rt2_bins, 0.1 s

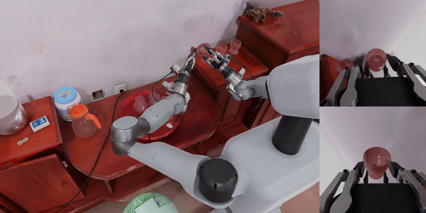R 638 -156 367, 77 45 44, 51 -4 -86, 60. L 640 -101 366, 61 -69 39, -52 3 86, 58. Camera -151 453 1053, 59 -27 -76, -42 -91 0

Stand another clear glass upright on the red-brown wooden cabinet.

0 128 128 128 128 128 128 147 128 128 128 128 128 128 139
